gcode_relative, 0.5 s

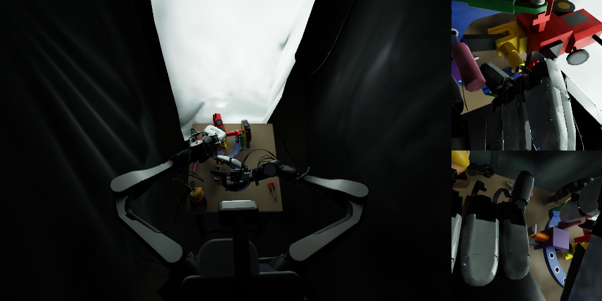R 368 71 188, 74 68 1, 31 -35 89, 65, tips 47 118 64, 48 28 72, 27 74 -2, 39 71 -18, 48 69 -36. L 489 81 107, -12 -35 -93, 98 -22 -4, 14, tips 33 -98 63, 36 -47 71, 25 -74 9, 40 -72 -4, 57 -69 -15. Camera -100 38 1163, 49 -1 -87, 1 -100 1

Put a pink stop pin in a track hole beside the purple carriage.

T1 G91 G1 X0.0 Y0.0 Z0.0 A0.0 B0.0 C0.0 S70.4
T2 G91 G1 X2.1 Y0.8 Z-7.0 A0.4 B-0.4 C-0.1 S0.0
